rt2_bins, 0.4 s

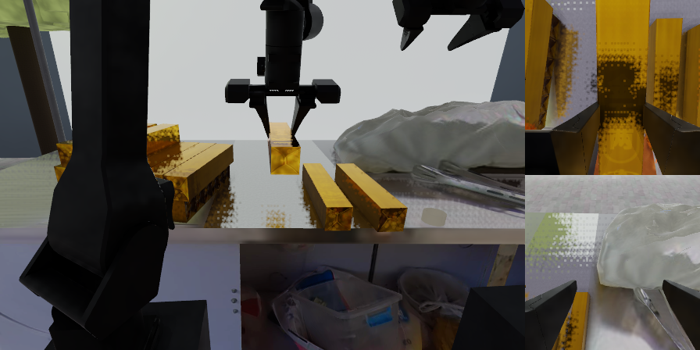R 352 -229 290, 77 -2 -64, -2 -100 0, 86. L 318 44 139, 20 -1 -98, -6 -100 0, 37. Camera -177 107 231, 94 -6 -33, -6 -100 0

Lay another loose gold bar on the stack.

0 128 128 128 128 128 128 1 133 135 128 128 128 126 156
